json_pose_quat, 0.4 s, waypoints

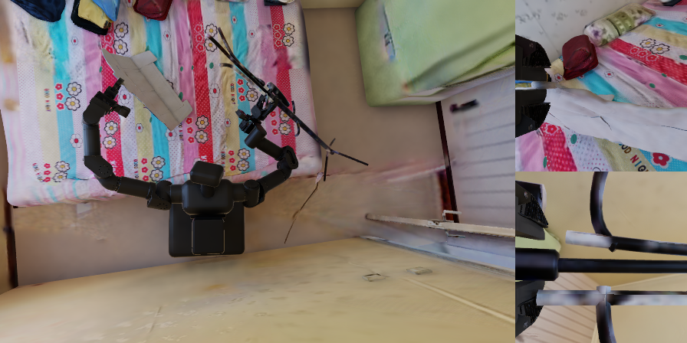R 529 -353 537, 64 -52 56, -76 -34 55, 45. L 610 471 397, 72 -19 -66, -48 55 -69, 9. Camera -25 8 2223, 8 -15 -98, -2 -99 15
{"right": {"position": [0.529, -0.353, 0.537], "rotation": [0.573, 0.467, 0.012, 0.673], "gripper": 0.045}, "left": {"position": [0.610, 0.471, 0.397], "rotation": [0.312, -0.394, 0.822, -0.268], "gripper": 0.009}}

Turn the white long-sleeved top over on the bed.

{"right": {"position": [0.509, -0.336, 0.543], "rotation": [0.603, 0.410, -0.016, 0.684], "gripper": 0.000}, "left": {"position": [0.610, 0.470, 0.397], "rotation": [0.313, -0.394, 0.821, -0.269], "gripper": 0.000}}
